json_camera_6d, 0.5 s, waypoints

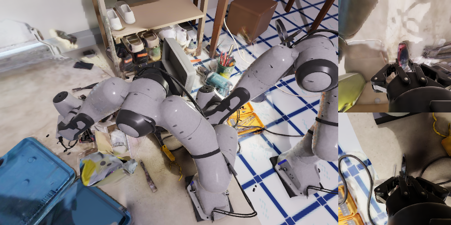R 162 153 1171, -2 75 66, -100 -4 2, 14. L -431 137 1166, 7 59 80, -19 -78 59, 40. Camera 1056, 0 -58 -81
{"right": {"position": [0.162, 0.153, 1.171], "rotation": [-0.040, 0.657, -0.753, -0.999, -0.040, 0.019], "gripper": 0.014}, "left": {"position": [-0.431, 0.137, 1.166], "rotation": [-0.979, 0.197, -0.055, -0.191, -0.782, 0.593], "gripper": 0.040}}

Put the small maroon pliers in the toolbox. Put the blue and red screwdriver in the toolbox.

{"right": {"position": [0.173, 0.152, 1.164], "rotation": [-0.049, 0.661, -0.749, -0.999, -0.044, 0.026], "gripper": 0.000}, "left": {"position": [-0.435, 0.118, 1.161], "rotation": [-0.980, 0.189, -0.065, -0.191, -0.794, 0.578], "gripper": 0.000}}
